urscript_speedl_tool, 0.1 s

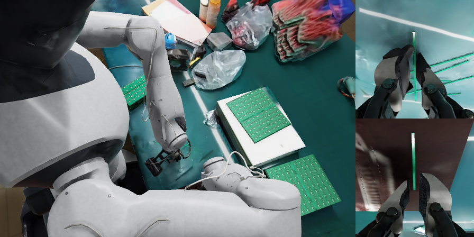R 127 948 172, 0 100 1, -35 0 94, 11. L -23 957 316, 0 100 1, -62 -1 78, 2. Camera 968, 0 89 46, 100 0 0

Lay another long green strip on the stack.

speedl(in_tool([0.003, -0.005, -0.089, 0.00, 0.00, 0.00]), a=5) # right
rq_move(233) # right
speedl(in_tool([-0.005, 0.006, -0.072, 0.00, 0.00, 0.00]), a=5) # left
rq_move(255) # left
